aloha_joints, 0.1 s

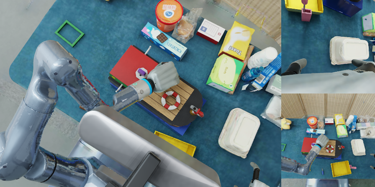R joints 4 -69 0 -94 -88 85 -9, 312 -378 149, 31 46 -83, 91 11 40, 97, tips -21 77 139, -27 160 136, -31 81 85, -49 78 81, -63 79 64. L joints -104 -71 1 -118 -4 67 57, 427 65 190, -3 -5 -100, 82 -57 0, 37, tips 18 95 123, 36 128 136, 29 80 71, 47 78 67, 63 84 55. Camera 216 14 1083, 14 10 -99, 58 -82 0
[-1.818, -1.235, 0.025, -2.055, -0.074, 1.175, 1.000, 0.39, 0.018, 0.095, 0.123, 0.036, 0.128, 0.136, 0.029, 0.080, 0.071, 0.047, 0.078, 0.067, 0.063, 0.084, 0.055, 0.073, -1.211, 0.006, -1.634, -1.537, 1.483, -0.151, 1.00, -0.021, 0.077, 0.139, -0.027, 0.160, 0.136, -0.031, 0.081, 0.085, -0.049, 0.078, 0.081, -0.063, 0.079, 0.064]

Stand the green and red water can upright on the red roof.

[-1.856, -1.128, 0.008, -2.100, -0.131, 1.111, 1.020, 0.00, 0.018, 0.095, 0.123, 0.036, 0.128, 0.136, 0.029, 0.080, 0.071, 0.047, 0.078, 0.067, 0.063, 0.084, 0.055, 0.073, -1.211, 0.006, -1.634, -1.537, 1.483, -0.151, 1.00, -0.021, 0.077, 0.139, -0.027, 0.160, 0.136, -0.031, 0.081, 0.085, -0.049, 0.078, 0.081, -0.063, 0.079, 0.064]
